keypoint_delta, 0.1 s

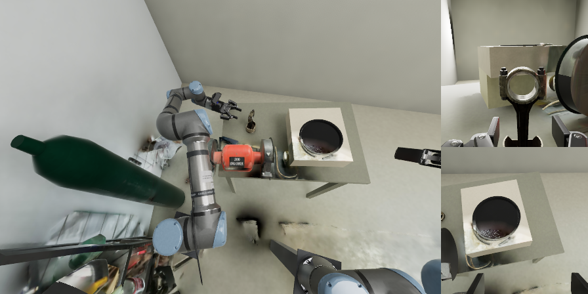R 419 455 148, 13 88 45, 96 0 -27, 87. L -12 924 630, 89 7 -44, -44 0 -90, 58. Camera 1060, -12 91 40, 99 13 0

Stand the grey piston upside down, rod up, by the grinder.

done
